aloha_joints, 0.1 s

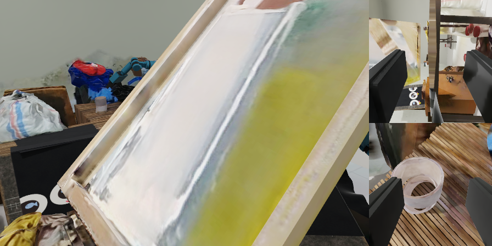R joints 158 -35 34 61 45 -58 -133, 647 -858 792, 63 -36 -69, -59 -79 -14, 46. L joints 2 -51 131 -76 136 130 -70, -147 565 730, 99 12 0, 0 0 -100, 44. Camera 940 1679 1394, -32 -88 -34, -94 34 0
[0.030, -0.882, 2.283, -1.333, 2.382, 2.271, -1.217, 0.61, 2.758, -0.612, 0.600, 1.066, 0.789, -1.014, -2.317, 0.64]

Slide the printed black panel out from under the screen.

[0.037, -0.853, 2.282, -1.390, 2.381, 2.247, -1.187, 0.52, 2.760, -0.615, 0.600, 1.063, 0.796, -1.014, -2.325, 0.66]
